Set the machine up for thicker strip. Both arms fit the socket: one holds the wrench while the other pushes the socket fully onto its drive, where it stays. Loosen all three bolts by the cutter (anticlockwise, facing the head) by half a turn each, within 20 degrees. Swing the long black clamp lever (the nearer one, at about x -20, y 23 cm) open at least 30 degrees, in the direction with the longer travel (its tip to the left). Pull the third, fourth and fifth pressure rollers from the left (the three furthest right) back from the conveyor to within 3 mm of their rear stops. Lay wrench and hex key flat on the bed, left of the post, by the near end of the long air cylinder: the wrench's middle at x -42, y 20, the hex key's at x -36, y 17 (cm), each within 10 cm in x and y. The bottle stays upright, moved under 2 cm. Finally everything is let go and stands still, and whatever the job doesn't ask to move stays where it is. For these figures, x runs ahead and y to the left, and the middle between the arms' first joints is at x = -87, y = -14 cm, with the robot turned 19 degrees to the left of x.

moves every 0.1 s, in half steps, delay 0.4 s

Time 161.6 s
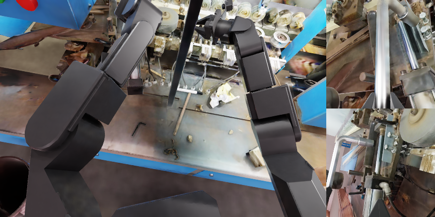C563 R536601384419530551545587519000e603609291 L482593377467556576581558492013e459576273

R544514456518494480506 L507488426501514510490
R536512453518492482500e547528468 L508488428503514510490
R533518451518492482500e543530468 L504490428501514510490
R529516448518492484505 L505494426501516508490
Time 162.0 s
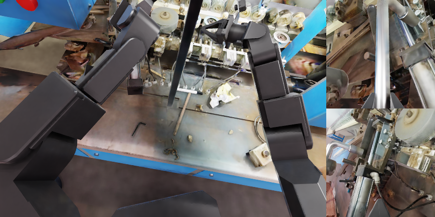C563 R546600378421532551553579531000e613612287 L481591364469555578577563487013e445578268

R533514449520494482506 L505496426501516506490e449482463
R531512449520494482507 L505498424500518504490e449476459
R523518446518492480505 L503490424501520508490
R519520445518492482500 L505484426504520502490
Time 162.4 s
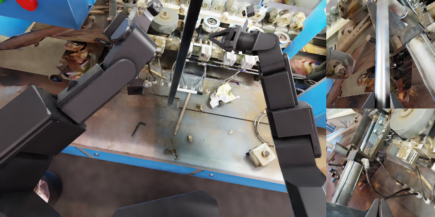C563 R551602370422536551559568543002e621616282 L481588350472553580572567481013e435578262

R521520446520494482500 L505486426504520500490
R521524444518494480500 L505486424502520500490e454478452
R519522443516492481500 L505492426502520500490e456474450
R516518437520492478508 L504498428508520501490
